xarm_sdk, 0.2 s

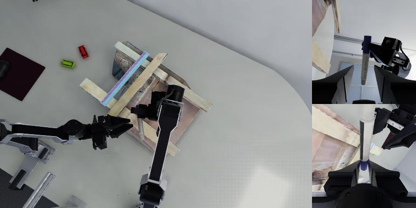R 332 -73 306, -5 67 -74, -46 64 62, 18. L 271 -62 298, 63 -76 12, 8 22 97, 43. Camera 119 -276 1290, 26 16 -95, 50 -86 -1
right.set_servo_cartesian([332.1, -72.7, 305.9, 140.1, 16.0, -157.3])
right.set_gripper_position(173)
left.set_servo_cartesian([271.3, -62.2, 298.0, 82.9, 11.7, 38.2])
left.set_gripper_position(419)

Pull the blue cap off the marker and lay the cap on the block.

right.set_servo_cartesian([332.3, -72.7, 305.8, 140.1, 16.0, -157.3])
right.set_gripper_position(0)
left.set_servo_cartesian([267.0, -67.1, 299.9, 82.0, 8.8, 36.0])
left.set_gripper_position(424)
